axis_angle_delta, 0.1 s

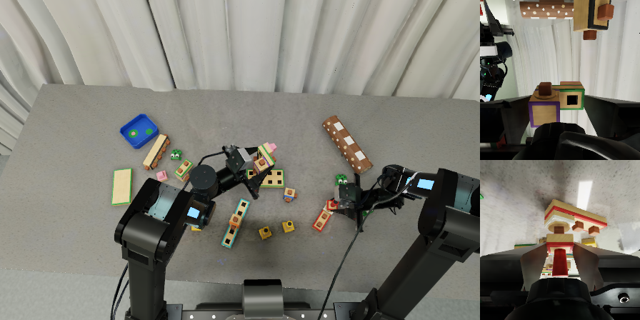R 312 -247 60, 9 68 -73, -99 15 1, 31. L 396 -24 229, 50 -87 -1, 87 50 1, 63. Camera 55 30 936, 43 1 -90, -1 -100 -2

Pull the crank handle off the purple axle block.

right position: 0.1 -0.1 -0.3; rotation: -0.04 -0.72 -0.69 0.7; gripper: 0.0
left position: 0.0 0.0 0.0; rotation: 0.14 -0.99 0.04 0.1; gripper: 2.3
